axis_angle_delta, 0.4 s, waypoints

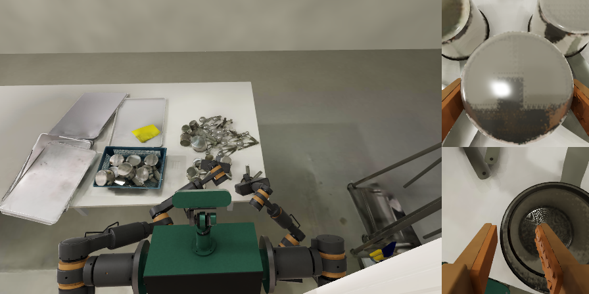R 432 -192 78, 51 20 -84, 30 -95 -4, 24. L 552 -60 46, 46 -10 -88, -22 -98 0, 59. Camera -163 -27 1265, 57 -4 -82, -4 -100 2

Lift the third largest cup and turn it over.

right position: 0.0 0.0 2.1; rotation: 0.97 -0.22 -0.06 0.6; gripper: 2.3
left position: -0.7 -0.1 2.6; rotation: 0.84 -0.37 -0.39 0.1; gripper: 5.1
